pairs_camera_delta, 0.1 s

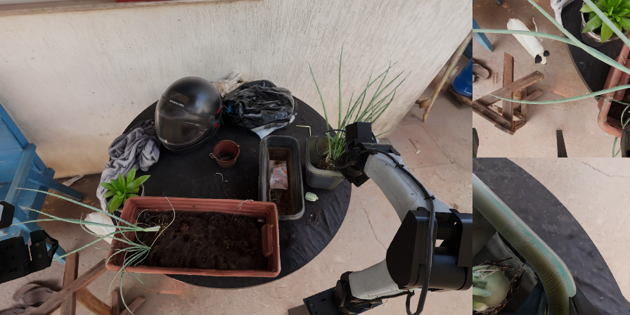R 373 49 788, 30 22 93, 59 72 -36, 14. L -414 187 467, -15 15 98, 95 -25 18, 98. Camera 800, 0 -58 -82

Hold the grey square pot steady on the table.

R: position x=+0 y=-30 z=-26 rotation rx=+3.2 ry=-0.4 rz=-1.0 grip=-14 | L: position x=+0 y=+0 z=+0 rotation rx=+0.1 ry=+0.0 rz=+0.0
